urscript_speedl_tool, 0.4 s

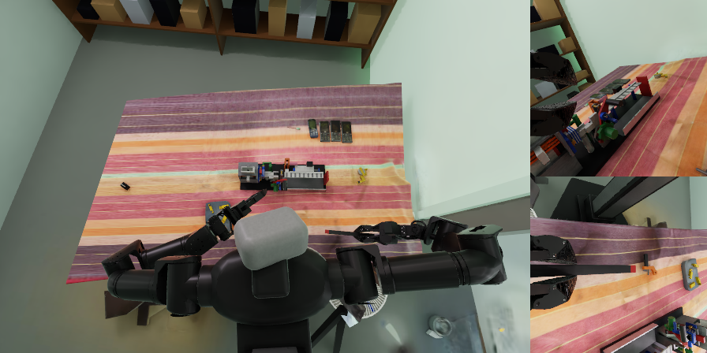R 383 1156 90, -68 73 3, 9 4 100, 16. L -25 1069 262, 65 43 63, -52 85 -4, 23. Camera 1286, -1 96 30, 100 2 0

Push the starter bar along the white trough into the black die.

speedl(in_tool([0.046, 0.020, 0.016, -0.01, 0.03, 0.03]), a=5) # right
rq_move(255) # right
speedl(in_tool([-0.026, -0.020, -0.033, 0.09, 0.05, -0.11]), a=5) # left
rq_move(189) # left
